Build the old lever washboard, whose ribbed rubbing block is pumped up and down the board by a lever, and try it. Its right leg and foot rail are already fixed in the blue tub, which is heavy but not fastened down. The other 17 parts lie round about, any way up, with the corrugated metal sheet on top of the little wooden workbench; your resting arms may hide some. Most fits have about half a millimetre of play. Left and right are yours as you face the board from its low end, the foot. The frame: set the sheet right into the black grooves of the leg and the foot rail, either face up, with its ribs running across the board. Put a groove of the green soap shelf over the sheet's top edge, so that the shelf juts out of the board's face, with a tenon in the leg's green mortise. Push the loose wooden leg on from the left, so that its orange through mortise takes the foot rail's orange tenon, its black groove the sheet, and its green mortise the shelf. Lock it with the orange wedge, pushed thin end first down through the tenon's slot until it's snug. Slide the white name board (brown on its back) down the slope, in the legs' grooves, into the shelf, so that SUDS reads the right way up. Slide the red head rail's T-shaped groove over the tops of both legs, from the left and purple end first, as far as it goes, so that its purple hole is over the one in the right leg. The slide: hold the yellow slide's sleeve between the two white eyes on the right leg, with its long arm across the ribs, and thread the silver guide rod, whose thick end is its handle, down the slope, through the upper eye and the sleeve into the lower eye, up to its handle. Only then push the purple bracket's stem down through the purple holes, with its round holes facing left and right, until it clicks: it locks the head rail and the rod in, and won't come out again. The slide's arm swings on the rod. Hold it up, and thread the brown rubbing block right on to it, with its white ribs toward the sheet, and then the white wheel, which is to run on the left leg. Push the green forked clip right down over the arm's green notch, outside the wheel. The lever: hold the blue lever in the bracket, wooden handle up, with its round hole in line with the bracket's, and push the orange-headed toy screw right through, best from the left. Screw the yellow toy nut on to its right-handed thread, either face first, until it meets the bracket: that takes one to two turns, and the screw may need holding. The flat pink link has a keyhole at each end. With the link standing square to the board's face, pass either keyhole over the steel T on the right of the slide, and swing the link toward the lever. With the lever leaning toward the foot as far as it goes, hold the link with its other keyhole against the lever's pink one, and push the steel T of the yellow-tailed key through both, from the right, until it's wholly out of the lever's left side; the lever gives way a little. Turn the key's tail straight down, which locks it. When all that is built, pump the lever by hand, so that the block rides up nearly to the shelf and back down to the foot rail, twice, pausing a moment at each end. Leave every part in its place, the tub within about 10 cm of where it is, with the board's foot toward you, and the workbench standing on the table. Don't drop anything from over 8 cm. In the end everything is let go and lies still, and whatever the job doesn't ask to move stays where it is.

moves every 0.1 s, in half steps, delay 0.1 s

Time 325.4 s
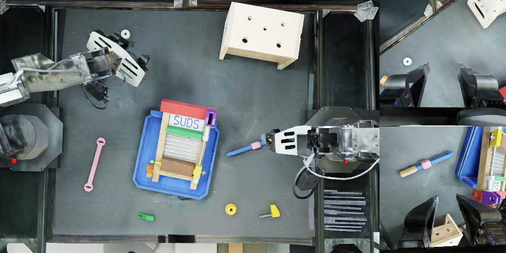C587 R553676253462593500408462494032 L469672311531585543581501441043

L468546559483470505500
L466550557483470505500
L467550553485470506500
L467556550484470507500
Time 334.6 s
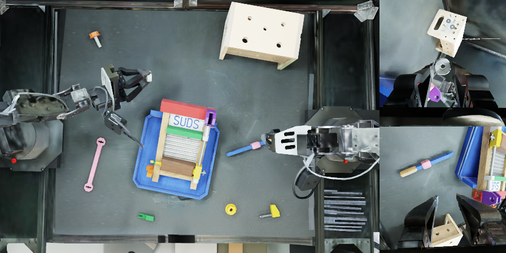C587 R553676253462593500408462493032 L476673289588531536514411544027

L495506424464504471490
L493514420462508474490
L491522420462510480490
L489530419464510484490
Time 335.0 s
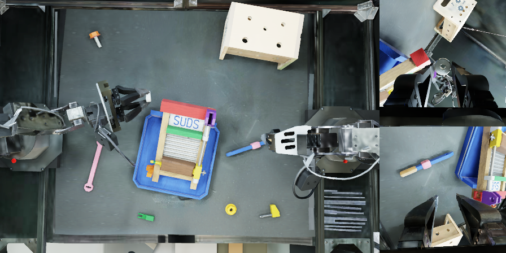C587 R553676253462593500408462493032 L476673275594522526501422563027

L490526440475508490490
L488530441477510494490
L485536439473510496490
L487536437474510497490
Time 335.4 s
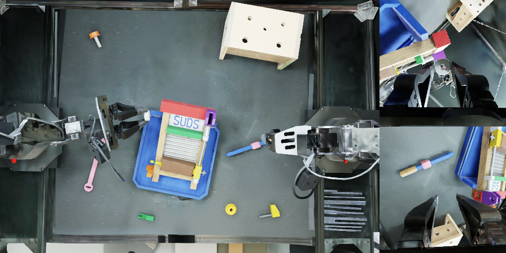C587 R553676253462593500408462493032 L475676263597519517499434576027

L486540432476514498490
L482546434476514501490
L479548428475514503490
L485534452485510503490
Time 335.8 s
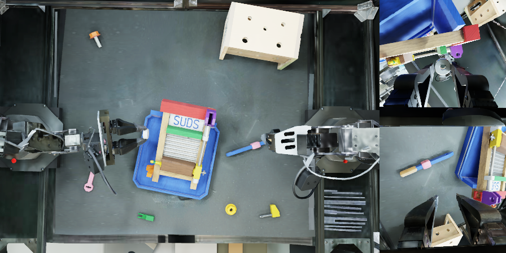C587 R553676253462593500408462493032 L473682251598520506505448585027

L484536456488510505490
L482542462486508507490
L481544454486510507490
L482538459489510507490
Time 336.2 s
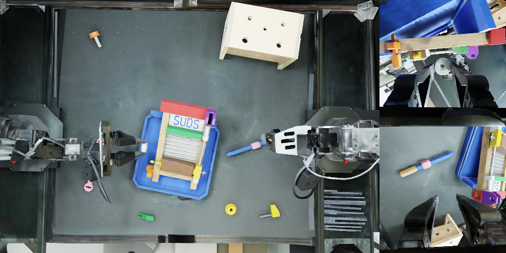C587 R553676253462593500408462493032 L472687242598522498511456589027

L484530472493508505490
L488530483496504505490
L493528486496504505490
L496526489
